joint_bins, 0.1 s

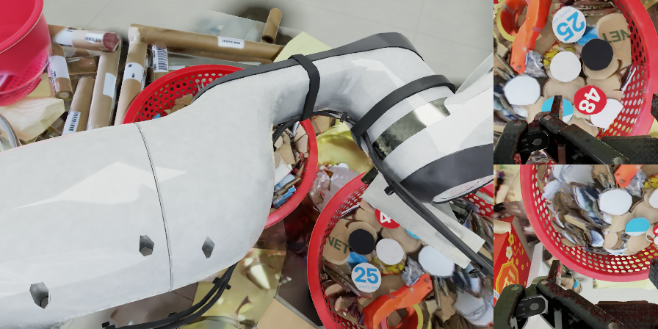R joints -6 -64 -6 -160 0 127 -11, 351 -363 407, 51 1 -86, 1 100 2, 88. L joints -37 14 -12 -91 3 106 -31, 434 -164 337, 0 0 -100, 35 94 0, 87. Camera 157 5 876, 46 17 -87, 33 -94 0

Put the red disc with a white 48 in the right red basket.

done
